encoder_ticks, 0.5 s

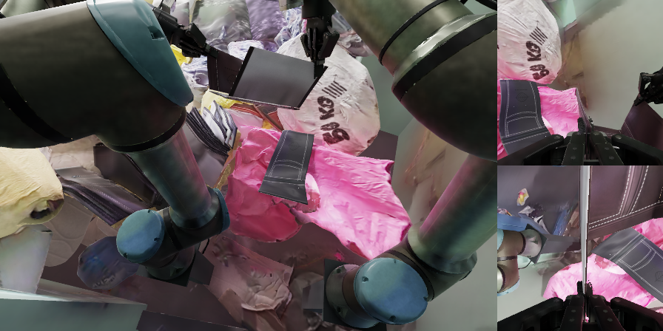R joints -52 -106 -61 -129 95 96, 440 -73 517, -39 -20 -90, 76 47 -44, 3. L joints -54 -92 -93 -126 41 -106, 495 221 502, 11 -87 -49, -36 -49 79, 3. Camera -89 -19 867, 52 14 -84, 21 -98 -3
1456,837,1355,577,3127,3141,3,1438,1000,991,612,2509,839,3

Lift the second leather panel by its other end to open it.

1465,844,1380,579,3089,3149,0,1485,950,919,587,2486,695,0
